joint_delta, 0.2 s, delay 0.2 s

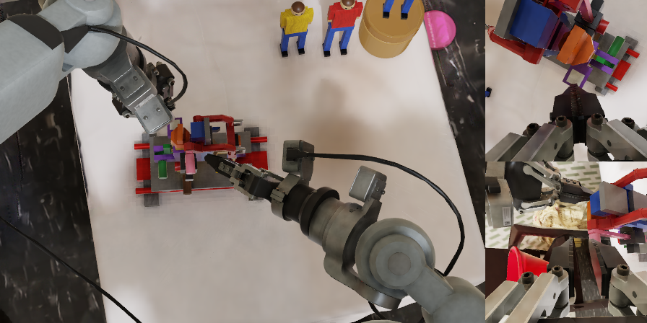R joints -85 62 9 130 88 -17 28, 375 4 288, 66 61 -45, -9 -53 -85, 18. L joints -34 -66 95 -78 -12 -26 52, 481 52 217, -11 -23 -97, -34 92 -18, 0. Camera 107 33 1359, 23 -6 -97, -25 -97 0

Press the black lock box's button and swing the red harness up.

R482433514468447493360516 L511542491511439478498500
